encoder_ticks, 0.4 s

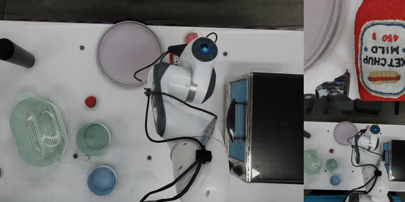R joints -12 48 3 -93 -1 140 -19, 669 -111 17, 0 1 -100, 16 -99 -1, 85. Camera 511 18 1054, 4 -1 -100, 1 -100 1
1906,2593,2076,988,2036,3636,1834,85

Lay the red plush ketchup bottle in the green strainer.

1907,2592,2076,988,2032,3638,1837,32
